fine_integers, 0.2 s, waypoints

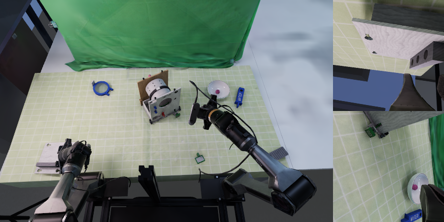R 287 -173 211, 68 14 -72, 73 -18 66, 0. L 93 458 98, 8 72 -69, -99 -2 -13, 35. Camera -136 -10 934, 49 0 -87, 1 -100 0
28672,-17325,21137,19549,17274,9160,0,9270,45820,9770,-17762,16552,6194,3511

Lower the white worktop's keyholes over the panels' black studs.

28595,-17388,21136,19769,17157,9195,0,8949,46072,10216,-17587,16633,6406,3532
